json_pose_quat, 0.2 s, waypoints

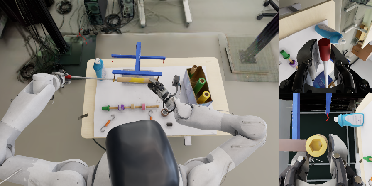R 487 -82 268, 78 62 0, 0 0 -100, 29. L 517 383 270, 61 -5 -79, 79 -6 61, 21. Camera 8 -3 1213, 40 -1 -92, -2 -100 1
{"right": {"position": [0.487, -0.082, 0.268], "rotation": [0.638, -0.636, 0.308, -0.306], "gripper": 0.029}, "left": {"position": [0.517, 0.383, 0.270], "rotation": [0.239, 0.696, 0.641, 0.219], "gripper": 0.021}}

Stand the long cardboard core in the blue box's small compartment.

{"right": {"position": [0.486, -0.082, 0.269], "rotation": [0.636, -0.636, 0.308, -0.309], "gripper": 0.000}, "left": {"position": [0.518, 0.428, 0.270], "rotation": [0.247, 0.686, 0.645, 0.229], "gripper": 0.015}}
